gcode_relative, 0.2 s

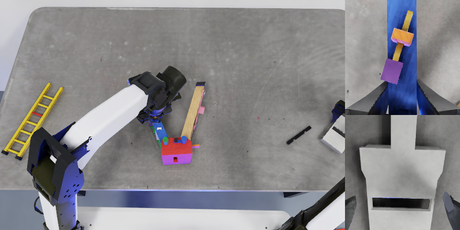R 334 -550 34, -2 3 -100, -68 -73 -1, 87. L 352 84 111, 27 13 -95, 40 -91 -1, 26. Camera 13 15 839, 41 1 -91, 2 -100 0

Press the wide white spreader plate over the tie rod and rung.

T1 G91 G1 X0.0 Y-0.3 Z-5.7 A0.4 B0.2 C0.1 S88.0
T2 G91 G1 X0.7 Y-0.8 Z0.3 A-0.2 B0.0 C-0.5 S0.3
